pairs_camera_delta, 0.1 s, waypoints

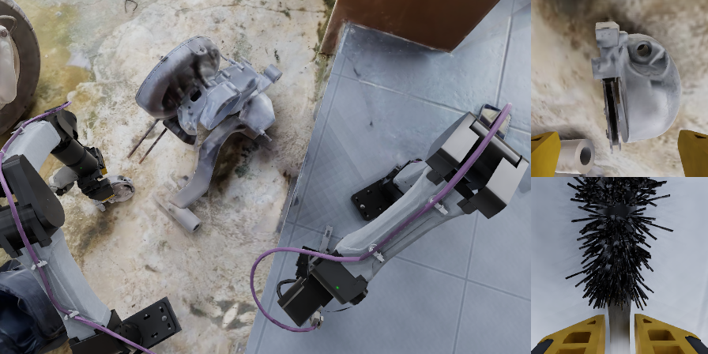R 111 203 748, 1 24 97, -93 -35 9, 14. L -433 16 920, 14 49 86, -46 -74 49, 73. Camera 976, 0 -24 -97

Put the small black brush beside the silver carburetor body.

R: position x=-11 y=-13 z=-54 rotation rx=-14.7 ry=-5.7 rz=+5.0 grip=-14 | L: position x=+18 y=-16 z=-84 rotation rx=+7.5 ry=-0.4 rz=+10.6 grip=-15
